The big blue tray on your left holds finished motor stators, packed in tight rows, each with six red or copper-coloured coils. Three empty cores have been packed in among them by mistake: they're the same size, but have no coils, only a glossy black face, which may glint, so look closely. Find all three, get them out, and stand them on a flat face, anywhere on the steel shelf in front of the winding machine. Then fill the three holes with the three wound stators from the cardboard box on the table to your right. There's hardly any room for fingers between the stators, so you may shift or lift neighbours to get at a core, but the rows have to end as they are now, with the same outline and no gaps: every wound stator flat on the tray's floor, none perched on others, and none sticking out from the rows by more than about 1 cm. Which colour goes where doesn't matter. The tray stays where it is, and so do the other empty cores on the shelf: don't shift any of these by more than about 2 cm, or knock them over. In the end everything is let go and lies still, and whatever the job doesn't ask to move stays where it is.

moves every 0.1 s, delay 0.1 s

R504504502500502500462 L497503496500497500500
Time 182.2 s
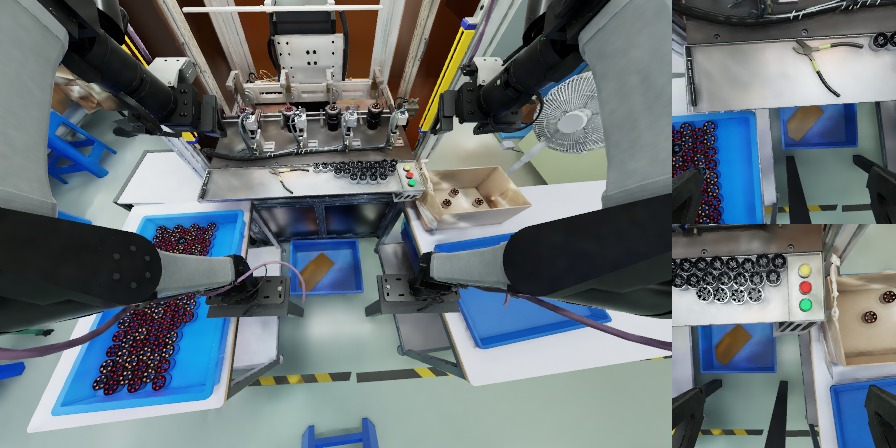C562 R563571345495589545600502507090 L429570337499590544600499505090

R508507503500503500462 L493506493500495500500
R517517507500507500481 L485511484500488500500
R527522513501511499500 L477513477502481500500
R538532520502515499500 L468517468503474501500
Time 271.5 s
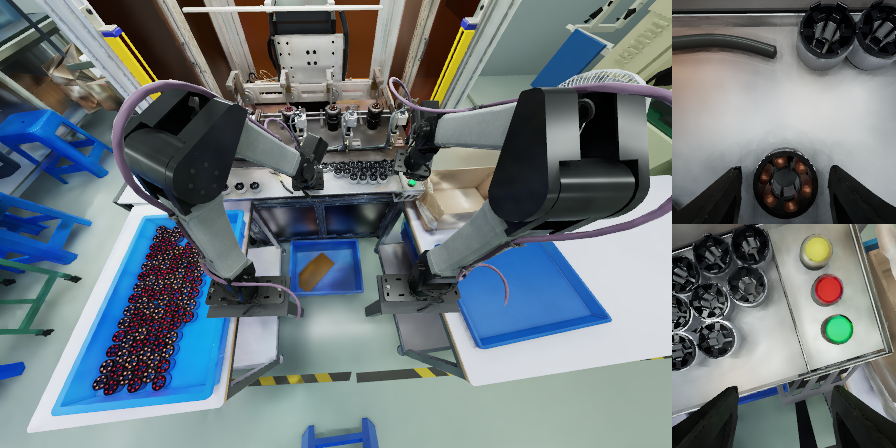C562 R557625365507591540598501481052 L476640365494584554599500511045

L500499501500500500490
L500499501500500500490
L500499501500500500490
L501499501500501500490
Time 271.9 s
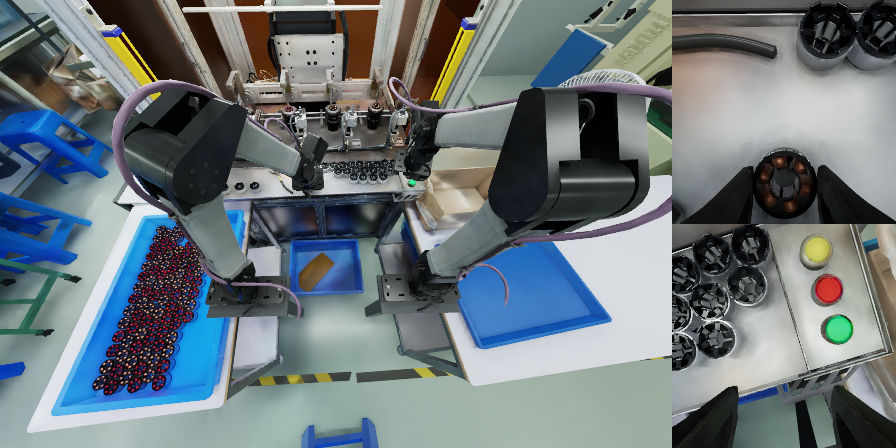C562 R557625365507591540598501481052 L476640365494584554599500511034

L501499501500501500495
L501499501500500500495
L501499501500500500495
L501499501500500499505
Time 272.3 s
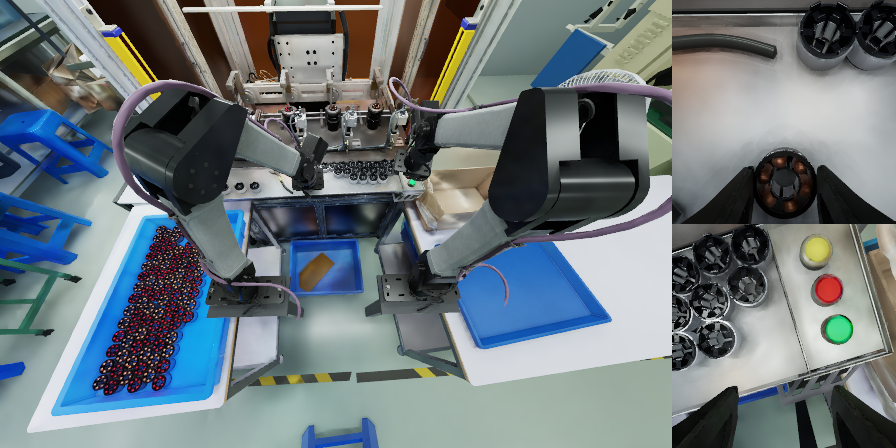C562 R557625365507591540598500481052 L476640365494584554599500511033

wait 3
L501494500
L501489500
L501476501501497500500
L500463501501494499500
L490457500502491499500
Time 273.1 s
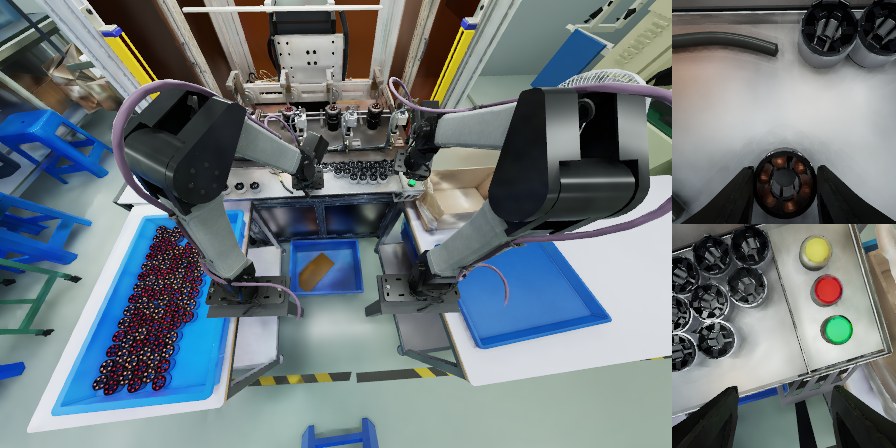C562 R557625365507591540598500481052 L476639365493585552599501512033

L479457498503489499500
L457472491502486500500
L439486488501484501500
L420496485500482502500
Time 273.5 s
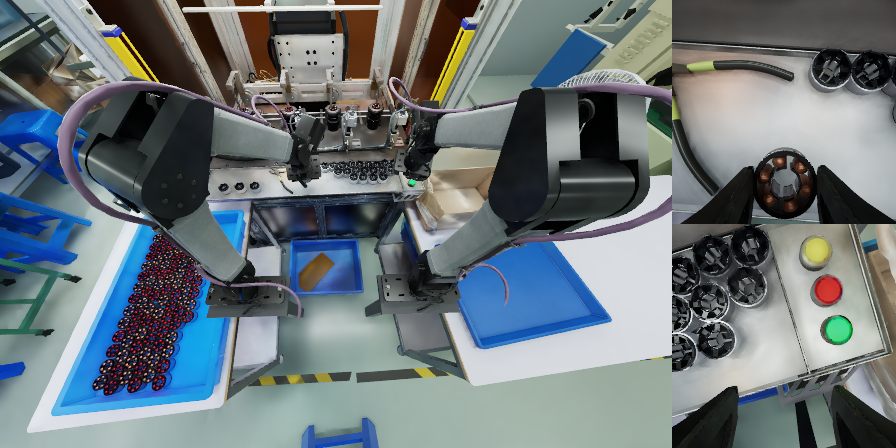C562 R557625365507591540598500481052 L470628365490584553598499520034

L412502481500482502500
L412501481500483501500
L416499484502485500500
L420497486504487500500
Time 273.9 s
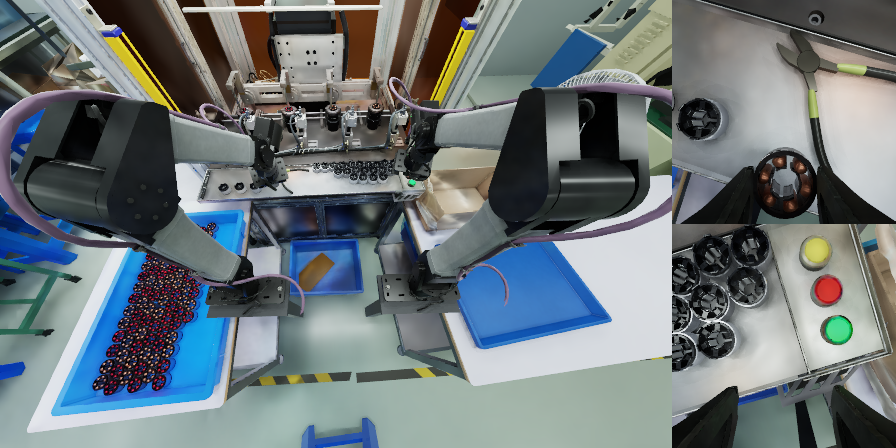C562 R557625365507591540598500481052 L441629358476585546590502543034

L422498485504489500500
L425499478504489500500
L427499473504489500500
L434500461504488501500
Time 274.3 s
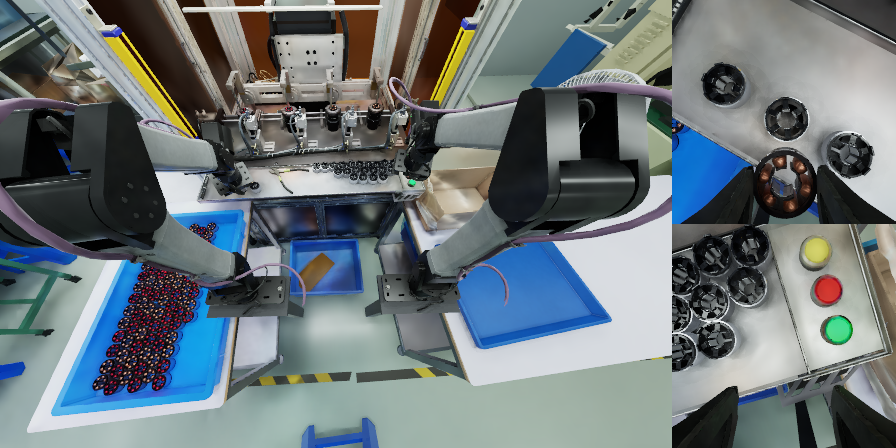C562 R557625365507591540598500481052 L413631350468586540580501561034

L440500454504487501500
L444504449504487502500
L445508449504487502500
L440516458504487502500
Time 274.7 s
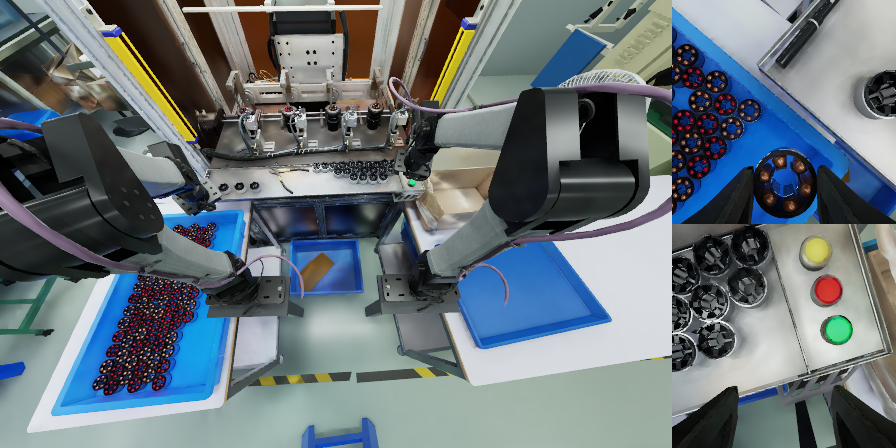C562 R557625365507591540598500481052 L391633332461586532565501576034

L435523468504487503500
L431531484504489503500
L428532495505489504500
L429523507507491507500
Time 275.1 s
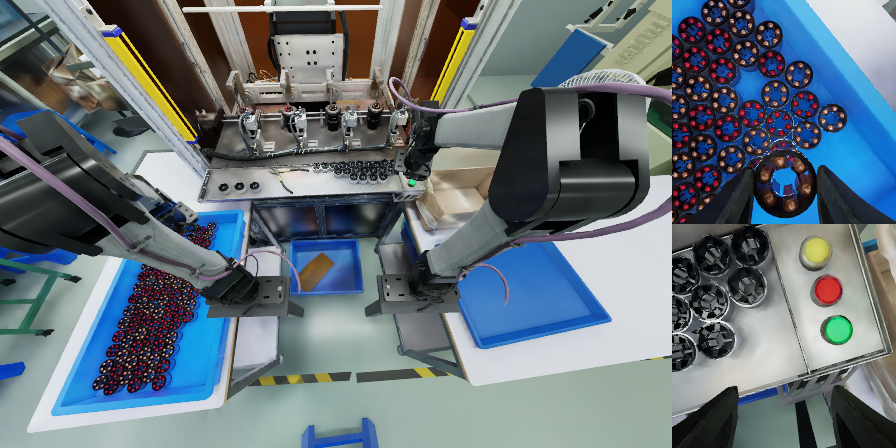C562 R557625365507591540598500481052 L373646316459589521548502587034

L433517510508492509500
L452516509507495508500
L469519506505497506500
L484519505504499505500
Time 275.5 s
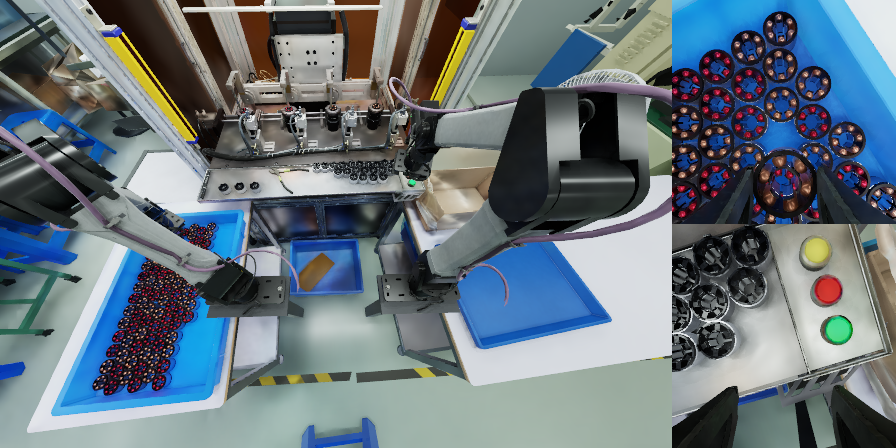C562 R557625365507591540598500481052 L355656316454587519540501592034

L490517505504500504500
L491511505504500505500
L491507505504500505500
L492502504504500504500
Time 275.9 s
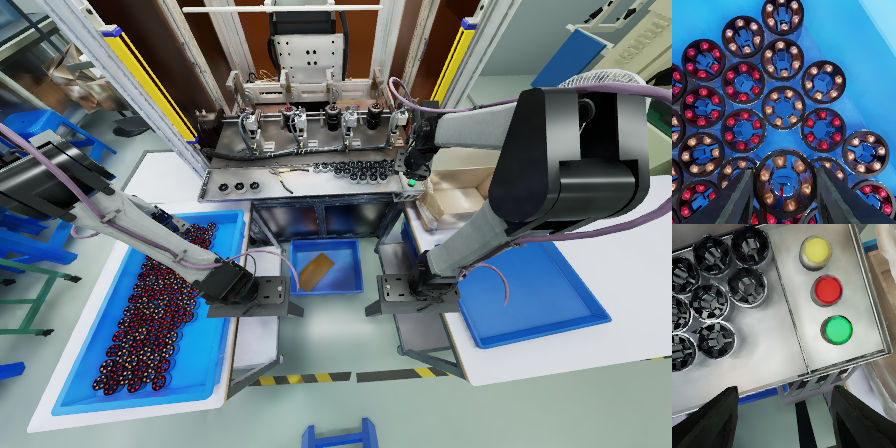C562 R557625365507591540598500481052 L354664317453586519539501592034

L493498503504500504500
L494496503503500503500
L495496502503500503500
L496497501502500502500
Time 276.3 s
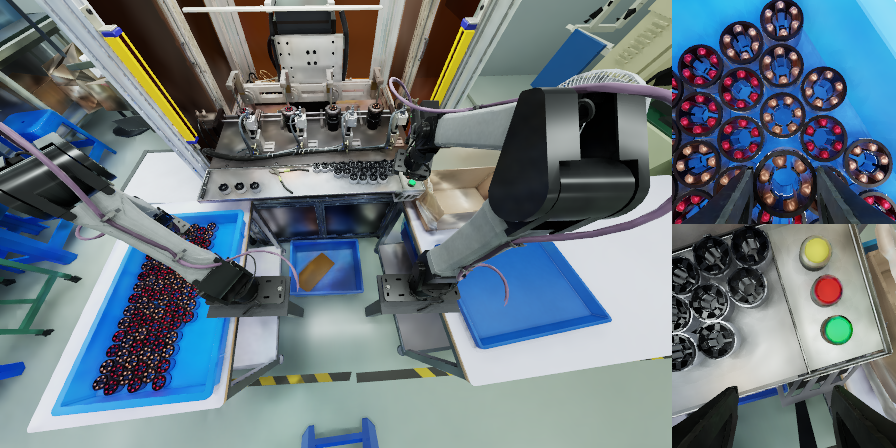C562 R557625365507591540598500481052 L353664317452585520539501592034

L496497501502500502500
L497498501
hold
hold
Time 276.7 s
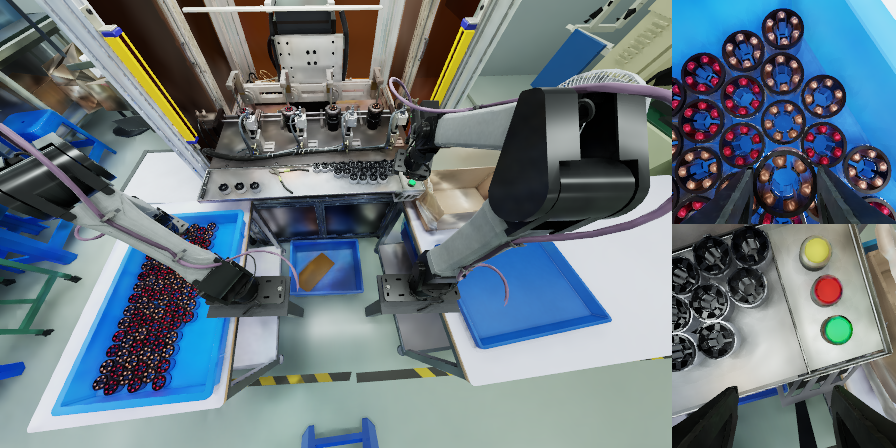C562 R557625365507591540598500481052 L352664317450584521539500592034

hold
L502501499
L502501499
L502501498
L502501499
L502501499
L502501499
L502501499
hold
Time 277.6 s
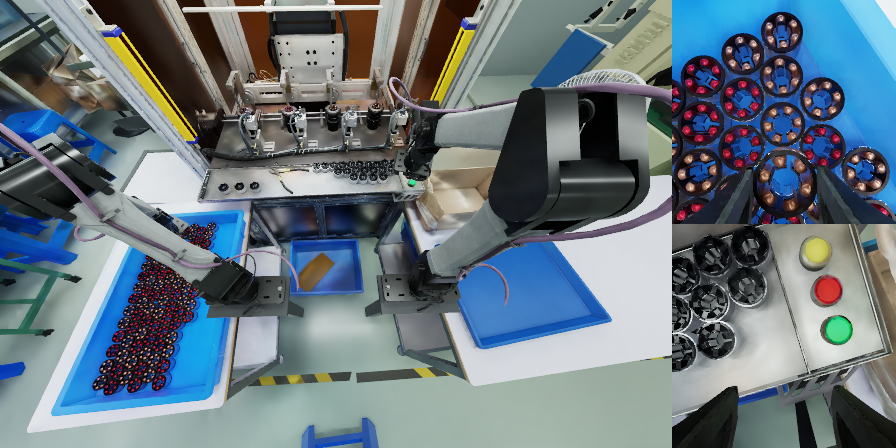C562 R557625365507591540598500481052 L352664318450584521539500592034

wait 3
L501502499
L501505497
L501507497
L500508498
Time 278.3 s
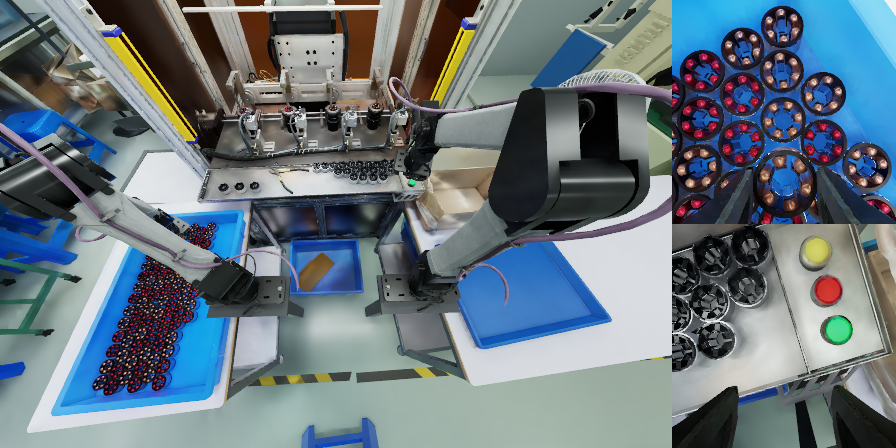C562 R557625365507591540598500481052 L352664317450584521539500592034

L499508499
L499506500
L498507501
L497508501
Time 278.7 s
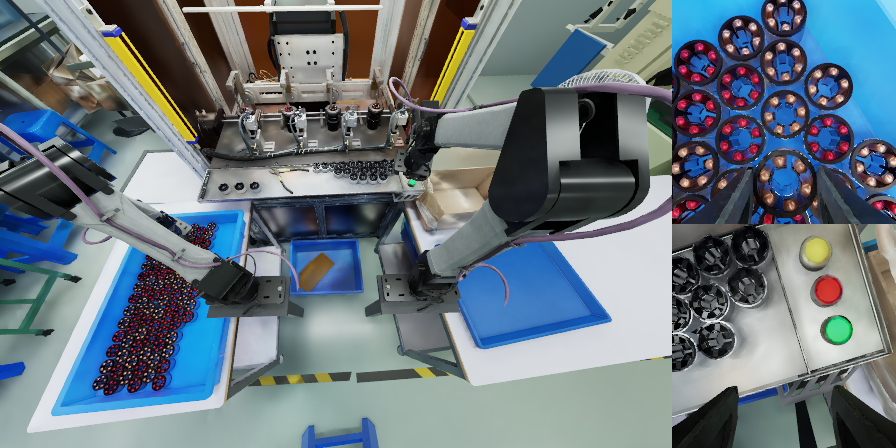C562 R557625365507591540598500481052 L353667317451585521539500592034

L497507501
L497507501
L495506502
L495506502
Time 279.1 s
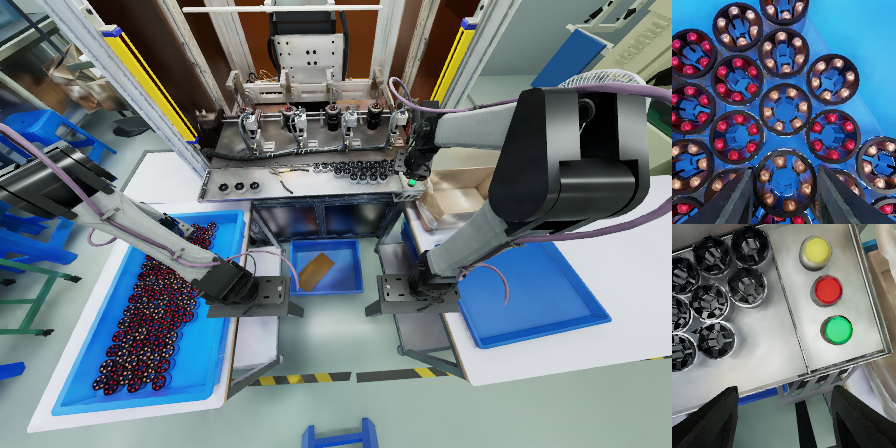C562 R557625365507591540598500481052 L353669316451585521539500592034

L495506502
L495506503
L495504503
L495502503
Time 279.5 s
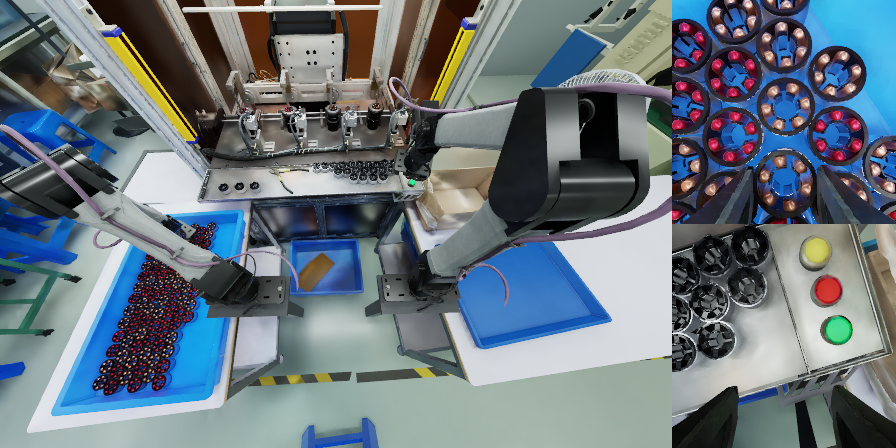C562 R557625365507591540598500481052 L353671316451585521539500592034

L496502502
L497502502
L498502501
hold
